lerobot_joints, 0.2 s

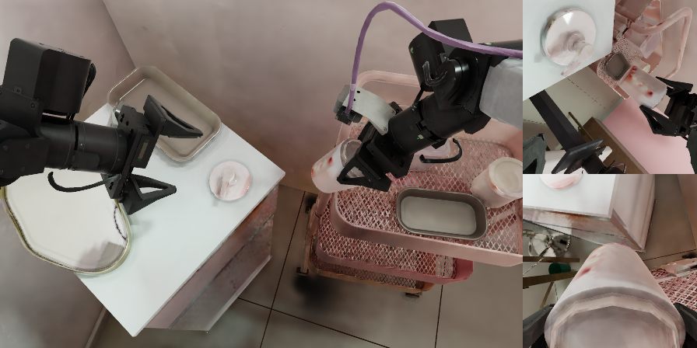R joints 8 106 72 -52 -31 -49, 330 -175 90, -1 52 -86, 85 -45 -28, 75. L joints -22 88 55 -24 37 -76, 300 81 145, 18 -72 -67, 61 -44 65, 89. Camera 83 -38 607, 40 1 -92, 2 -100 -1
{"right_j1.pos": 8.2, "right_j2.pos": 106.1, "right_j3.pos": 72.4, "right_j4.pos": -52.2, "right_j5.pos": -30.7, "right_j6.pos": -48.8, "right_grip.pos": 84, "left_j1.pos": -21.7, "left_j2.pos": 88.1, "left_j3.pos": 54.9, "left_j4.pos": -23.6, "left_j5.pos": 37.3, "left_j6.pos": -76.4, "left_grip.pos": 100}

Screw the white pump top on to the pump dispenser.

{"right_j1.pos": 9.6, "right_j2.pos": 100.6, "right_j3.pos": 69.4, "right_j4.pos": -46.4, "right_j5.pos": -42.2, "right_j6.pos": -43.6, "right_grip.pos": 67, "left_j1.pos": -18.4, "left_j2.pos": 81.9, "left_j3.pos": 49.0, "left_j4.pos": -10.0, "left_j5.pos": 45.8, "left_j6.pos": -77.8, "left_grip.pos": 100}
